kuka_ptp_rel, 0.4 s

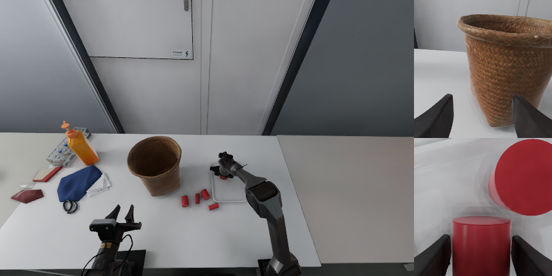R joints 29 128 -92 -13 47 45, 458 -134 26, 27 -8 -96, -22 -98 2, 56. L joints -2 3 -1 3 11 -11, 191 297 212, 99 0 -15, 1 -100 4, 53. Camera -59 -5 897, 68 -2 -73, 0 -100 3

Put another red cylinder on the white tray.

R: PTP_REL {A1 1.46, A2 -7.10, A3 1.60, A4 0.11, A5 4.21, A6 0.26}
R: GRIP(55.8)
L: GRIP(53.8)
